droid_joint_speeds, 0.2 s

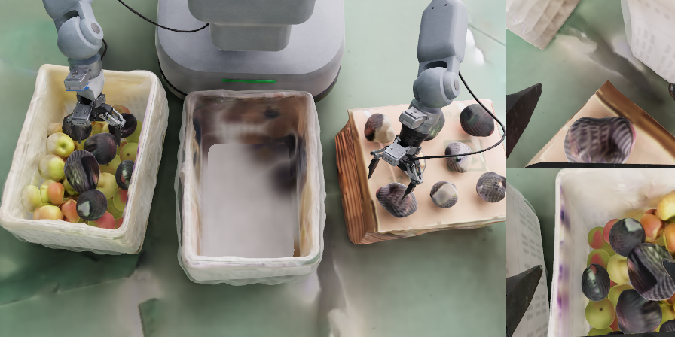R joints -137 30 87 137 103 -41 33, 325 -376 398, 55 3 -84, -8 -99 -9, 101. L joints 100 -33 -58 -119 -21 35 36, 419 351 370, 62 -28 -73, -63 -74 -25, 101. Camera 933 -4 1924, -34 1 -94, -2 100 2

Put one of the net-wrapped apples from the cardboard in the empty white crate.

[-0.76, -0.09, 0.98, 0.11, 1.15, -0.04, 0.69, 0.00, -0.43, 0.69, 0.56, 0.41, -0.19, -0.30, 0.01, 0.00]
